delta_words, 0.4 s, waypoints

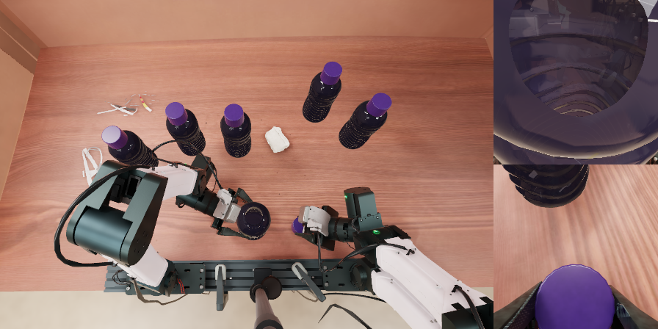R 135 764 72, -73 67 14, 24 6 97, 46. L -3 702 78, 90 22 -38, -39 -2 -92, 76. Camera 787, -2 95 31, 100 2 0

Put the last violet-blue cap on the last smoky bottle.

R left 23 up 152 away 9 tipaway 3 cw 6 close 5 L close 6
